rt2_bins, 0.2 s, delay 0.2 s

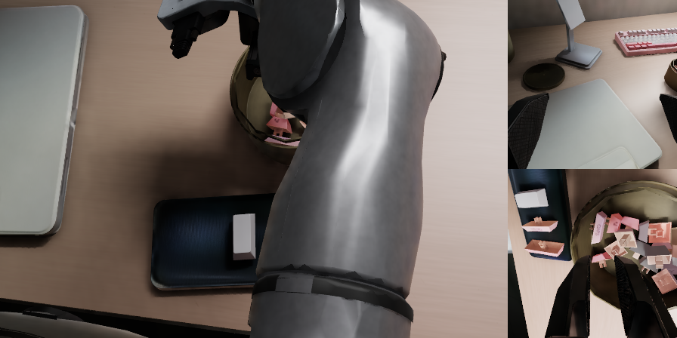R 277 -42 71, -37 10 -92, 93 8 -37, 16. L 169 279 190, 90 -36 -26, -36 -93 3, 82. Camera 20 -212 708, 28 27 -92, 17 -96 -23

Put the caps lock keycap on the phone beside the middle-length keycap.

0 127 129 125 125 129 123 207 128 128 128 128 128 128 0
